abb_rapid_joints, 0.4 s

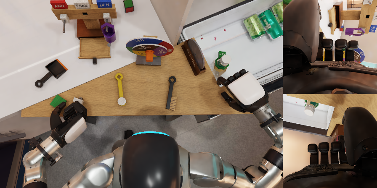R joints 19 -59 -45 10 -26 -68 14, 244 -257 78, 16 57 -81, 73 48 49, 32, tips -64 76 186, -70 126 191, -56 85 122, -74 95 116, -93 101 109. L joints 77 59 40 -20 113 20 59, 195 280 53, 82 15 -56, -9 99 12, 31, tips -25 -70 196, -26 -122 202, -29 -83 134, -49 -87 131, -70 -93 128. Camera 81 27 878, 18 0 -98, -1 -100 0
T_ROB_R: MoveAbsJ [19.2,-59.4,-45.2,9.8,-26.2,-68.3,14.3], vmax, fine, tool0;
T_ROB_R: g_MoveTo 32.2;
T_ROB_R: Set_thumb [-64.4,76.5,186.0];
T_ROB_R: Set_index [-69.6,126.5,191.4];
T_ROB_R: Set_middle [-55.9,85.2,121.9];
T_ROB_R: Set_ring [-74.2,94.6,116.5];
T_ROB_R: Set_little [-92.6,101.3,108.6];
T_ROB_L: MoveAbsJ [77.1,58.9,39.6,-20.2,112.8,20.1,58.9], vmax, fine, tool0;
T_ROB_L: g_MoveTo 31.4;
T_ROB_L: Set_thumb [-24.6,-70.4,195.8];
T_ROB_L: Set_index [-26.0,-122.4,201.7];
T_ROB_L: Set_middle [-29.1,-83.2,134.3];
T_ROB_L: Set_ring [-49.1,-87.5,130.7];
T_ROB_L: Set_little [-70.0,-93.0,128.3];

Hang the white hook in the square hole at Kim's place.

T_ROB_R: g_MoveTo 36.1;
T_ROB_R: Set_index [-69.6,125.8,191.1];
T_ROB_L: MoveAbsJ [76.8,64.2,31.5,-5.4,113.0,40.0,73.5], vmax, fine, tool0;
T_ROB_L: g_MoveTo 31.6;
T_ROB_L: Set_thumb [-24.6,-71.0,195.6];
T_ROB_L: Set_index [-26.0,-121.9,201.4];
